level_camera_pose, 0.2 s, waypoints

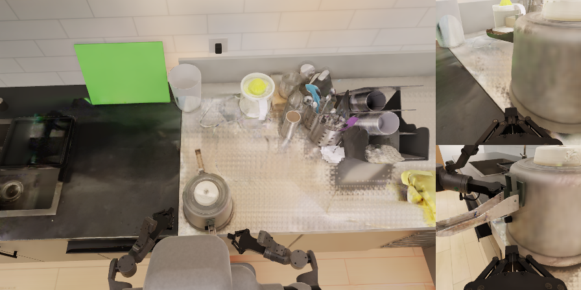R 27 1143 231, -93 11 35, 36 0 93, 0. L -195 1159 335, 52 18 83, 85 0 -53, 0. Camera 1222, -1 88 47, 100 1 0
R507786308407511535536500593000 L451790334552518583585500447000

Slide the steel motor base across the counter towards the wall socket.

R505787307407511534535500594000 L453791334552518583585500447000
